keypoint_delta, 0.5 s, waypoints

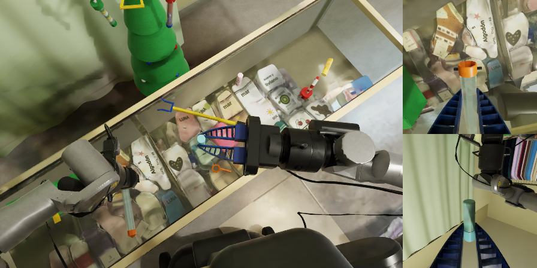R 5 573 136, -100 0 9, -9 1 -100, 17. L -238 890 76, -1 100 -1, 98 1 21, 22. Camera 910, 0 97 25, 100 0 0

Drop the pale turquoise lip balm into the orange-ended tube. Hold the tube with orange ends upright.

R500500500498500484501500517 L514441488501493534543498548
